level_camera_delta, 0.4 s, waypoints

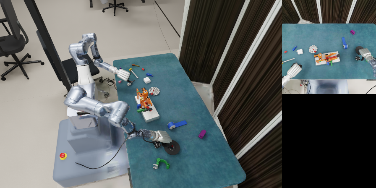R 111 1073 517, -32 92 24, 91 22 35, 56, tips -25 89 117, -39 135 135, -34 77 77, -48 82 64, -65 80 58. L -126 1079 1131, 29 90 32, 78 -3 -63, 43, tips -4 94 122, 12 127 148, 13 82 71, 32 78 72, 49 80 66. Camera 1142, -1 75 67, 100 1 0

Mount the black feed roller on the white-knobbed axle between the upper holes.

R500500500500500500506t500501499i500500500m500500500 L503531491500499500506t500500500
